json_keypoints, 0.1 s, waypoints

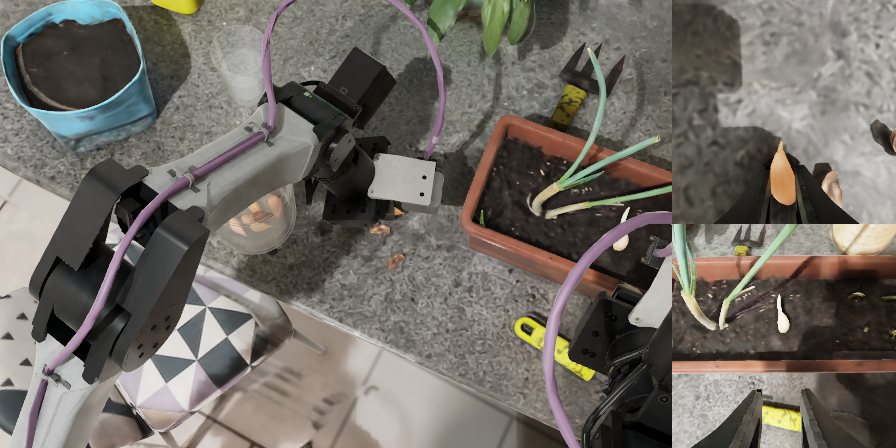R 253 -309 208, 69 -22 -69, -30 -95 0, 20. L 390 -86 14, -4 -47 -88, -100 7 1, 12. Camera 78 -56 854, 32 3 -95, 10 -99 0
{"right": {"points": [170.9, -283.4, 291.5, 259.5, -290.2, 208.4, 247.3, -328.4, 208.3]}, "left": {"points": [395.1, -29.6, 120.0, 374.2, -85.2, 14.4, 406.0, -87.4, 14.1]}}

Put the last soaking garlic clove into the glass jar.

{"right": {"points": [170.7, -282.7, 291.1, 259.8, -289.7, 208.5, 247.5, -328.2, 208.3]}, "left": {"points": [395.4, -29.0, 125.9, 377.0, -84.3, 20.1, 405.1, -86.5, 20.1]}}
